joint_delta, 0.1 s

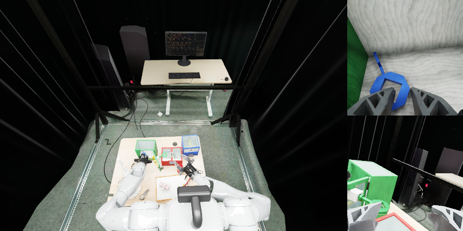R joints -78 -44 25 -117 17 -5 -28, 380 32 238, 77 64 -2, 63 -74 25, 55. L joints 82 -38 -51 -87 -54 12 18, 499 324 50, 79 -2 -61, -10 -99 -11, 17. Camera -57 72 1274, 64 -1 -77, -3 -100 -1

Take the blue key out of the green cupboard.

R500500500500500500500501 L500500500500500500500497
